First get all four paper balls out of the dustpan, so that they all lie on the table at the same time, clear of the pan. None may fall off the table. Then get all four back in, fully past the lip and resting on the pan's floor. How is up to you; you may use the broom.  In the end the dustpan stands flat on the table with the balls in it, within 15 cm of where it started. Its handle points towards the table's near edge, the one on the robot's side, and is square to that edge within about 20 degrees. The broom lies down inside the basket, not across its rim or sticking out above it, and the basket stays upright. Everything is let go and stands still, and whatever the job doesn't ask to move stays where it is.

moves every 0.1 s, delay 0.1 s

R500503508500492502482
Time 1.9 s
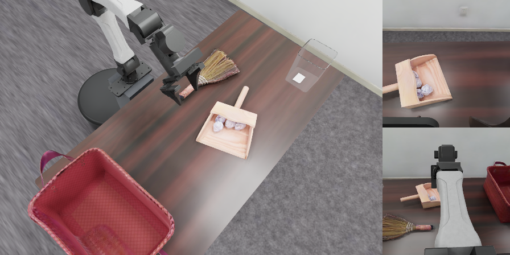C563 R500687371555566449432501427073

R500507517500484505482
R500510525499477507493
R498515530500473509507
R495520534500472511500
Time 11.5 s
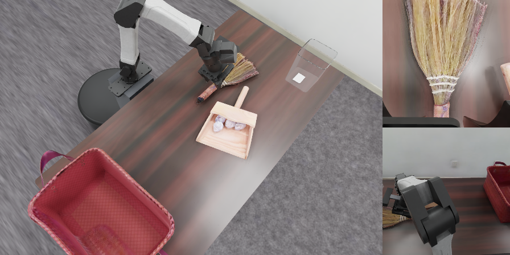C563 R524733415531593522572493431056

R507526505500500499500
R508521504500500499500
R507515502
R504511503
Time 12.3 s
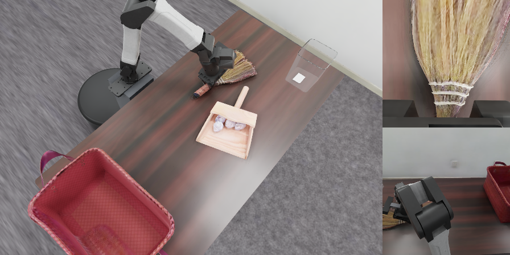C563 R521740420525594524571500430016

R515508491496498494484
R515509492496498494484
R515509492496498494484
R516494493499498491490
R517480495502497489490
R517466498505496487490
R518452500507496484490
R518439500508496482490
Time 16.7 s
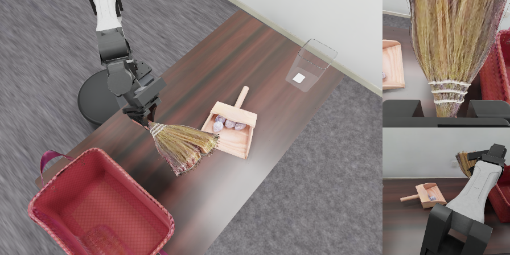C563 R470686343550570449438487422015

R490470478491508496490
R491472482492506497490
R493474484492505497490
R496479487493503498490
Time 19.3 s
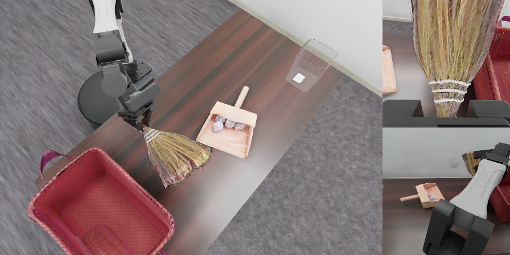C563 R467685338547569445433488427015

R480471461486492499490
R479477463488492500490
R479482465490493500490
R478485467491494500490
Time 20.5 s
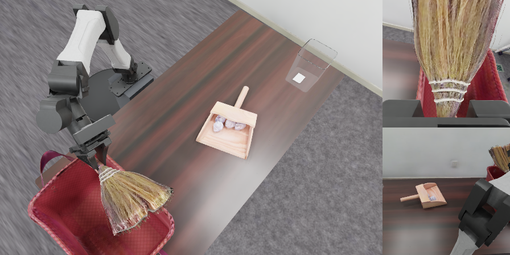C563 R439680305545559434435472430015

R483511474495497502490
R485519479497498503490
R486523483498499503490
R487529487500499503490
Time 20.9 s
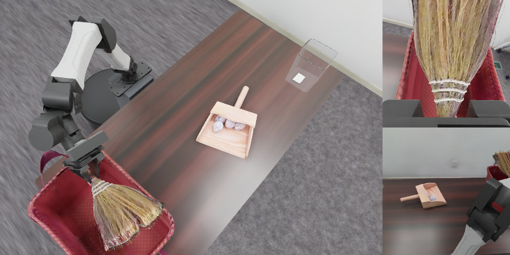C563 R435688299544561434435470430015

R486537491503500504490
R485546493506501505490
R484551495508502505490
R486552498509502506490
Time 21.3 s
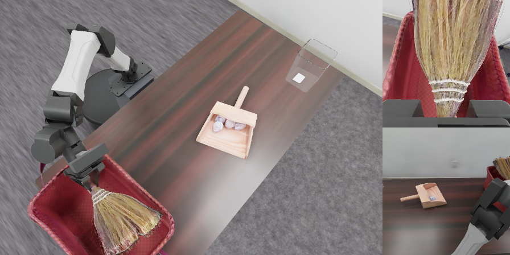C563 R432699296542565437436472429015

R488550499510502506490
R492545501511501507490
R496542501512500508490
R497540501513500508490
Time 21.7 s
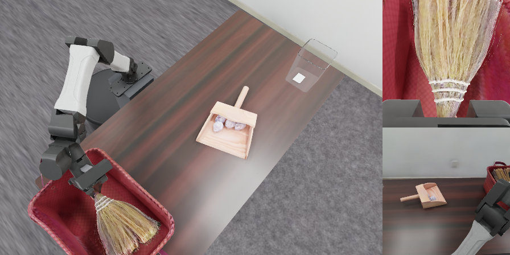C563 R429715296536574443435477428015

R498536499512499509490
R502534502513499508490
R503533506514498507490
R503523508512498505490
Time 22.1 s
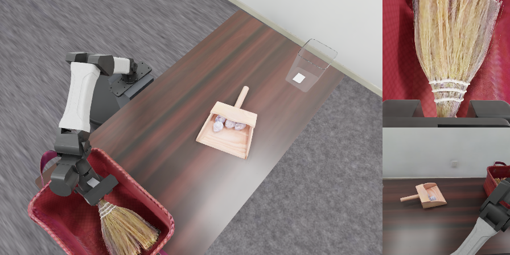C563 R428728295531583453435482426015

R501517501507499504490
R501510493503501503490
R502504490
R503502489499501502490
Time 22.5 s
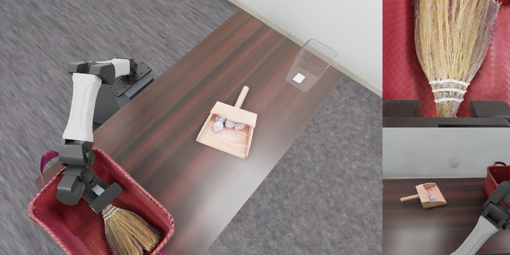C563 R428733295528586457435484425015

R504501491
R504503495500501500490
R504504497
R504507501502500500490
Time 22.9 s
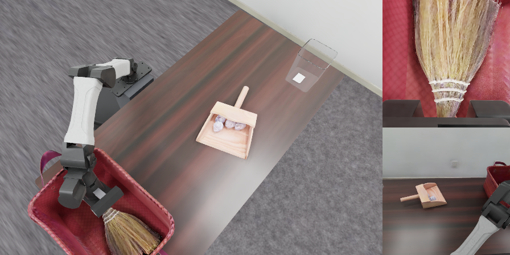C563 R428734293527586457435483426015

R504509504
R504511506504500500490
R504514508505500500490
R504514509505500500490
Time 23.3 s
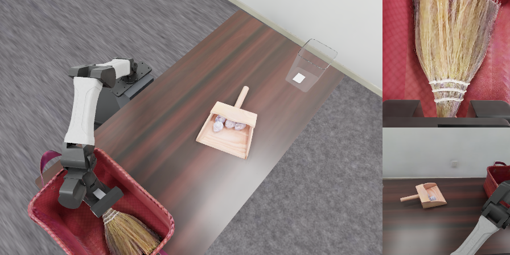C563 R428734293526586457435483426015

R504514509505500500490
R504514509505499500490
R504513509505499500490
R504513509505499500490
R504513509505499500490
R504513509505499500490
R504513509505499500490
R504512508505499500490
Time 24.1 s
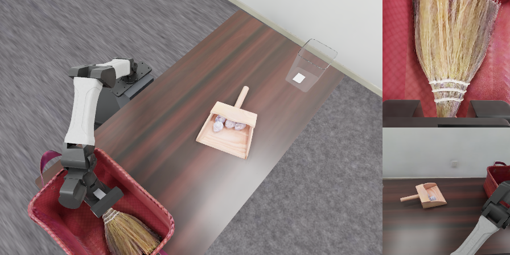C563 R428735293526586457434484427015

R504511508504499500490
R503509507504499500490
R503506506503499500490
R502504505
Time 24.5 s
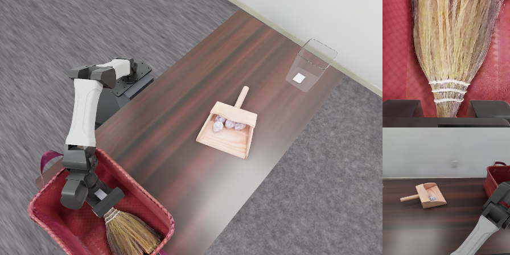C563 R428737294527587458434485426015

R502503505
R502503505
R502503505
R502502504
R502502504
R502502504
R502502504
R502502504
R501502504
R501502504
R501502504
R501502504
R501502504
R501498506502500500531
R501493509503499499531
R500489509502499499528
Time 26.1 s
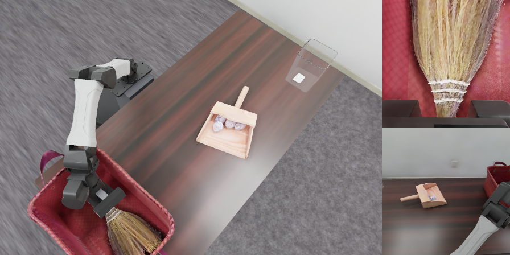C563 R429737294527587459435485426028

R501485508502499499506
R504481508502499497500
R506475506500498496500
R506461505497498495500
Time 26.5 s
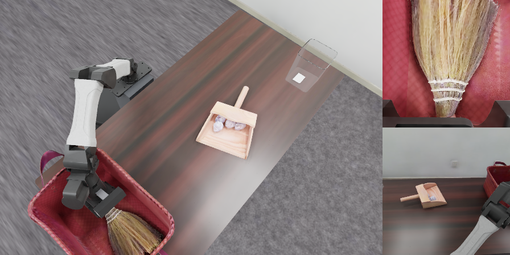C563 R429737295526588460435486425045

R506446503493498493500
R506433502490498493500
R504420499486499493500
R502428496486500495500
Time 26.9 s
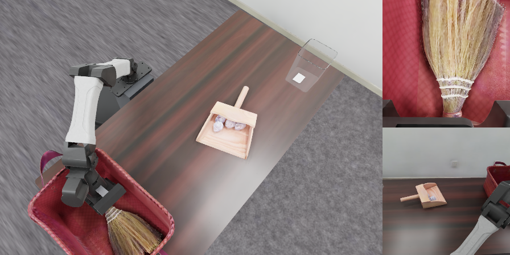C563 R431733297530587461436488424045

R502429497486500495500
R502431498487500495500
R505429501488500494500
R507423503487500494500
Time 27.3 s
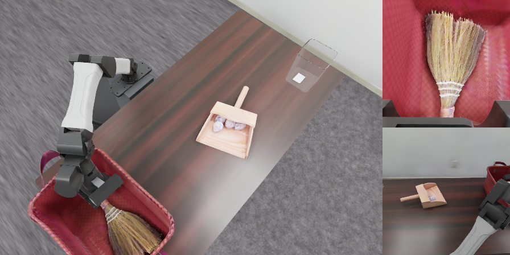C563 R432721297532583455436484424045

R511417504486500493500
R509428503488500494500
R512430505488499494500
R514432507489499494500
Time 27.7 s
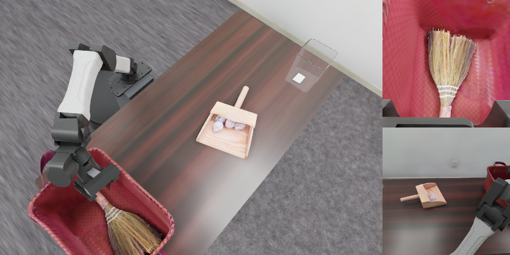C563 R434709297535579450436481426045

R517430511490499494500
R520425511489499494500
R521422512487499494500
R520430516489500495500
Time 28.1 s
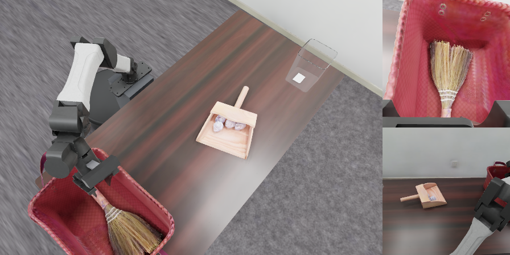C563 R437699299537577447436480426045

R519440520491501496500
R520451522493501498500
R521458523493502499500
R523466526494502500500
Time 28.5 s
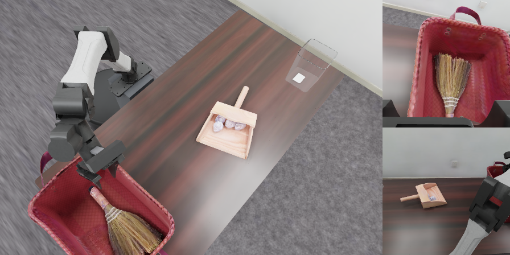C563 R444688302539573444436478426045

R523472527495503500500
R524473525494503500500
R524474524493503500500
R525474525493502500500
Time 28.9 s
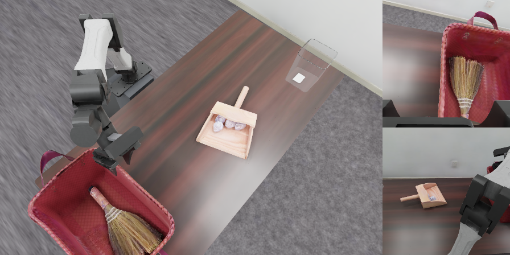C563 R455688313539576448438480425045

R525475525494502500500
R525477525494502499528
R525480525495502499528
R524483526496501499516
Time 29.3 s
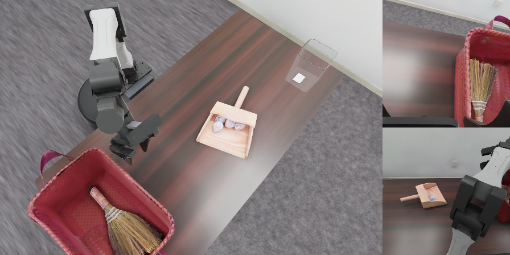C563 R464688321539577450440480423066

R525484524496501499500
R524487525497501499500
R524488525497501499500
R524490525498501499500
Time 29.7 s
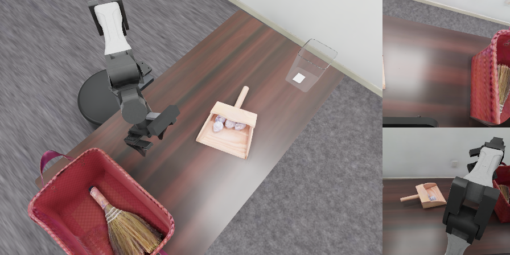C563 R475691331539581456443483419074

R524490525498501499500
R524492526499501499500
R523493528500501499500
R522495528501501500500
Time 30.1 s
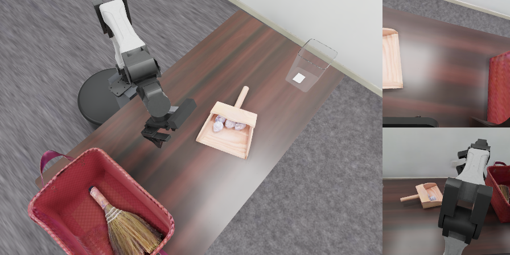C563 R485695340538584462447486416074

R521496529502501500500
R521500529504501501500
R520506529506501502500
R520510528506501503500
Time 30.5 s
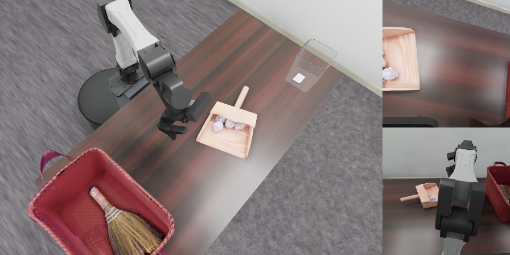C563 R494697347538586466450488414074

R520516526507501504500
R522516525507501504500
R524513525507501503500
R526505524505500501500
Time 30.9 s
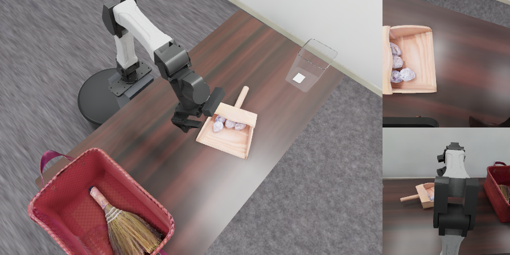C563 R504703357535590474455493411074

R529498523503500500500
R530495521502500499500
R532493520502501498500
R532495520502501498500
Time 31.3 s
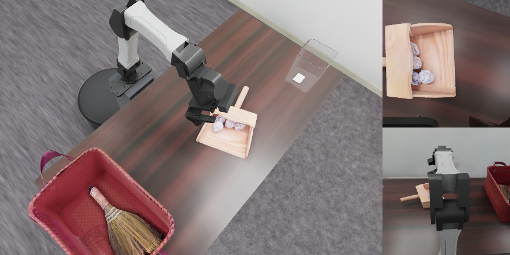C563 R514707366534592481459496409074

R532497520503501498500
R535498518502501497500
R537498516501501496500
R537499512499501495500
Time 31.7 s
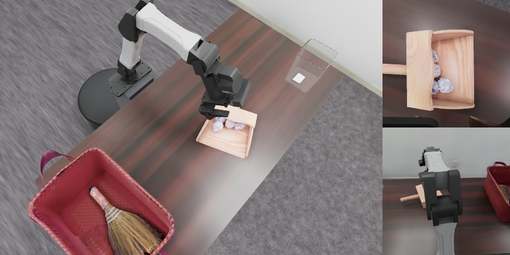C563 R523711373533593486462500408074

R535500509498502494500
R530497502497502493500
R522498499497503493500
R517498497497503494500
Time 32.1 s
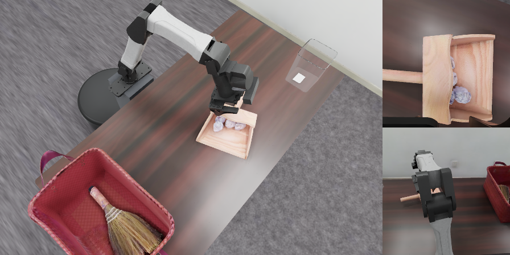C563 R530716379532594489463501407074

R513499498497503495500
R509503500498502497500
R506505501
R505506500500502499500
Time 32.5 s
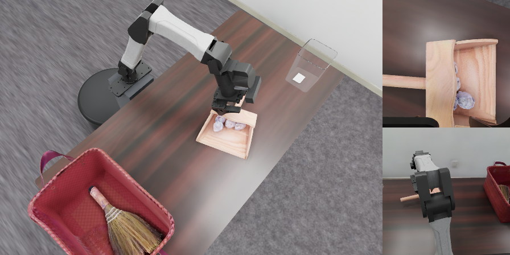C563 R532717380534593487463501407074

R505504499
R507503499
R507503501499501498500
R508502501
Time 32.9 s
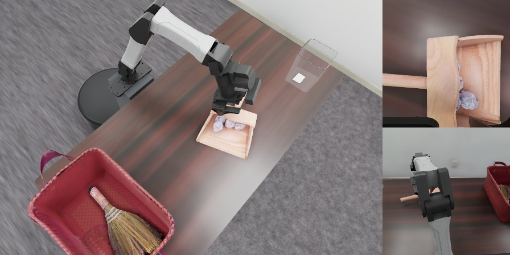C563 R532719381532594488463501407074

R507501499
R506499497499502497500
R505498495499502497500
R504497495498502497500
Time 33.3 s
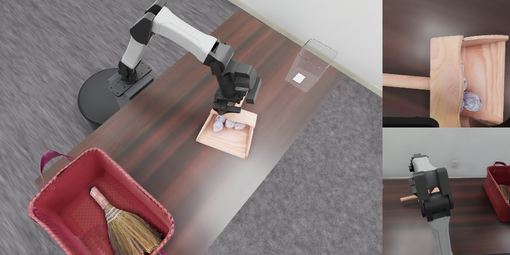C563 R533720382532594489464501407073

R504497495499502497500
R504497495499502497500
R505496495499502497500
R505496495499502497500
R505496495499502497500
R505496495499502497500
R505496495499502497500
R505496495499502497500
R504496496499502497500
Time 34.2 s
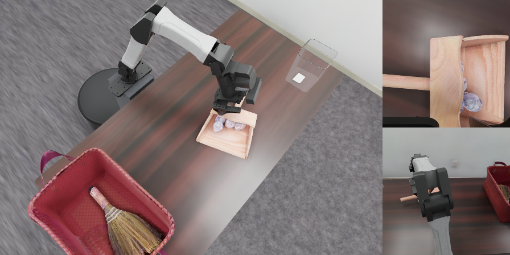C563 R533720382532594489463501407073

R503497497
R502497497
R501497497
R500497498
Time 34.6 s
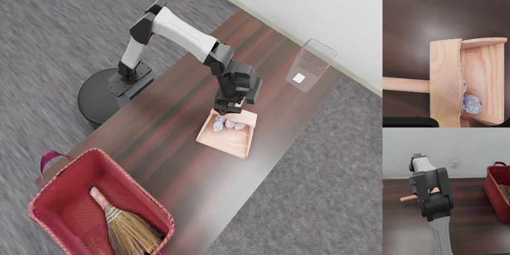C563 R534720382533594488462502407073

R500497498
R500497498
R500497498
R500497498
R500497498
R500497498
R501497499
R500498499
R500498500
R500498500
R500498500
R499498500
R503503498498500499500
R507508496497499497500
R505516497498499498500
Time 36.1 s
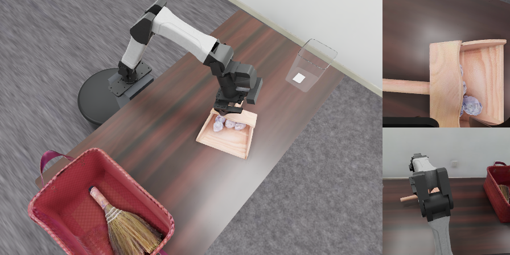C563 R535720381535593487462501407073

R502522497499500500500
R501521498500499501500
R501519499
R499516499500498502500
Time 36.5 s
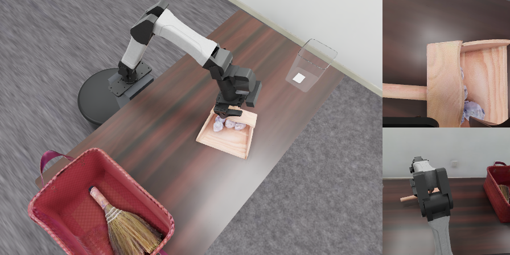C563 R536725381536592486462501407073

R498514500500498503500
R499510500500498502460
R498508500500498502460
R498506500500498502460
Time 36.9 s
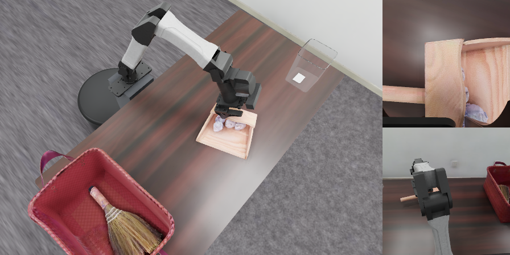C563 R536727381535593487462501407053

R497506500500498502460
R498506500500498502460
R497506500500498502460
R497491500500501500490
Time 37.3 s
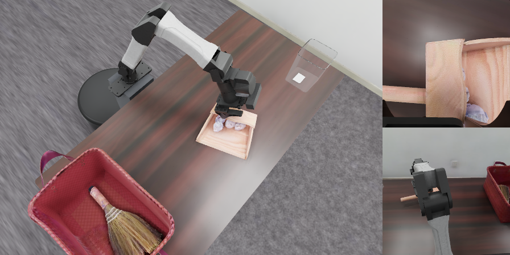C563 R536727381535593487462501407053

R495476500501503499490
R491466503502506498490
R487455506504509497490
R477455510508513495490
R469455513511516492490
R468456511513516488490
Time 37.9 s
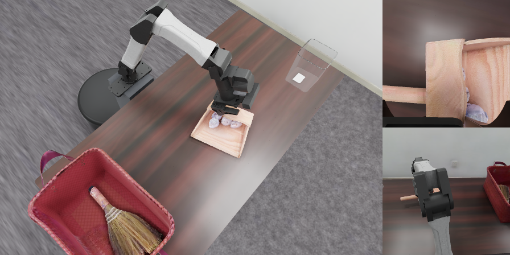C563 R531722382533594488452506412053

R469462513516514486490
R475467509518511485490
R480470505519508483490
R483470502518503482490
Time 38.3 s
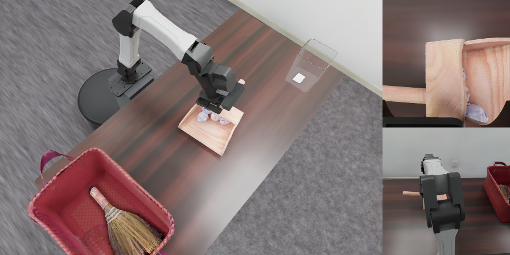C563 R520715382541591495440523423053

R485470502517500482490
R489467502516496482490
R491466502516494482490
R493466500516493481490
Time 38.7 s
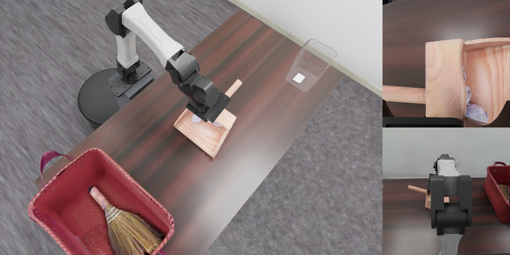C563 R516712378551586504439540431053

R497465496515494480490
R499466494515495480490
R499470495516495481490
R496474498515494483490
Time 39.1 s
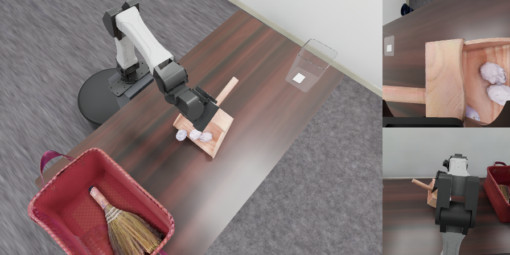C563 R512706374563576515445557438053

R494474500514494485490
R494476503508492489490
R495478505503490492490
R497483511497485497490
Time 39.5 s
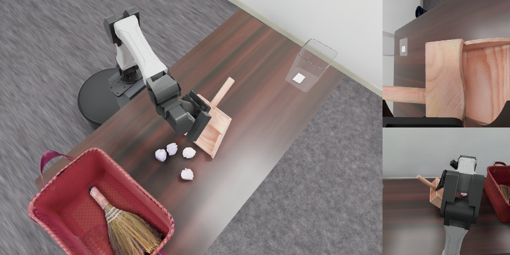C563 R509704371568569525452567443053

R498488515492481501490
R500490517489478503490
R500491519486476505490
R501492518485475505490
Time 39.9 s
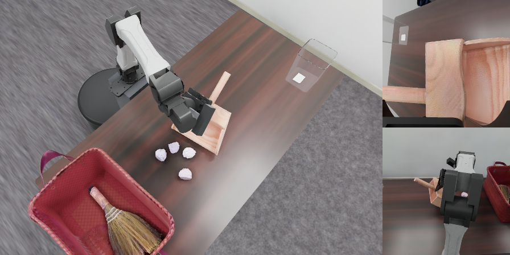C563 R509702375561574529461560430053

R499493515485475505490
R498495512485475504490
R499497510485475503490
R500499508486475502490
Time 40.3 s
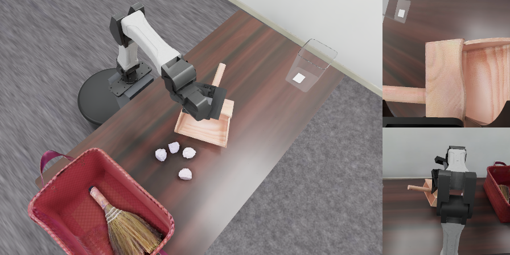C563 R510702379550581530477546414053

R501500506486474500490
R503502504486473499490
R503504503486473498490
R504508501487472497490
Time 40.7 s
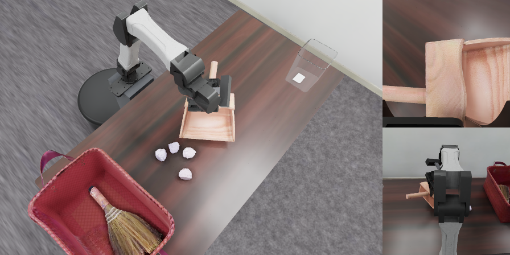C563 R511705380542586530498534406053

R504513499487472496490
R505516498488472496490
R506519497488471496490
R507518496487471495490
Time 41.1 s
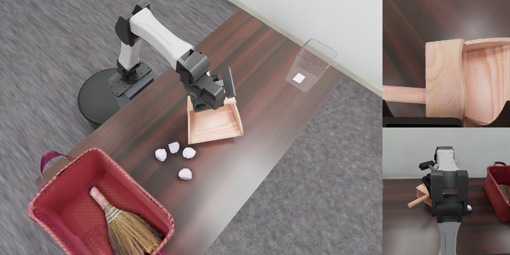C563 R511709380536588530522524405053

R508516496487471495490
R508514496487471494490
R509511496486470494490
R510509496486471493490
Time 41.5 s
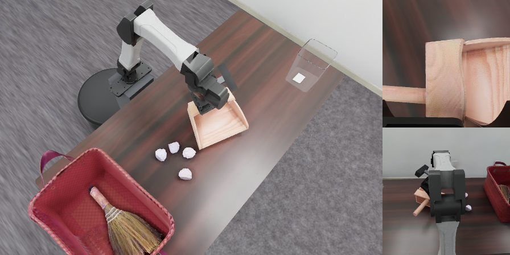C563 R512714380531590530543514411053

R510507496486471492490
R511507496487473492490
R512507496488475491490
R510509498491481493490
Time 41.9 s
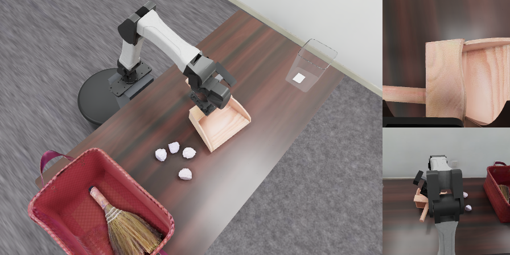C563 R513720379527592528564505423053

R508509499494485495490
R506508500497489496490
R506507500498491497490
R505508501499493498490
